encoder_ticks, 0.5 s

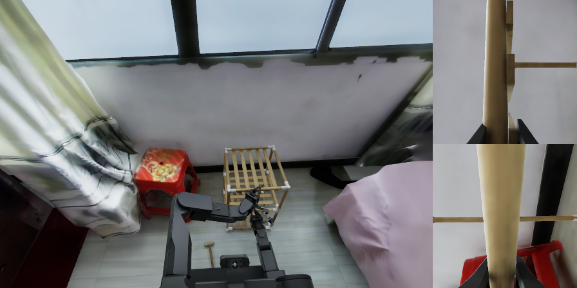R joints -1 3 3 -83 -93 2 3, 491 -190 306, 99 10 -7, -7 -2 -100, 18. L joints 83 -2 -116 88 -6 27 -49, 494 -192 555, 76 -65 0, -1 -2 -100, 21. Camera -62 58 1528, 69 -2 -73, -5 -100 -1
2034,2087,2086,1100,994,2069,2084,18,2997,2029,732,3047,1982,2352,1493,21

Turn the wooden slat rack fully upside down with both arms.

2020,2083,2089,1136,1001,2090,2078,0,2965,2020,756,3041,1949,2337,1496,0
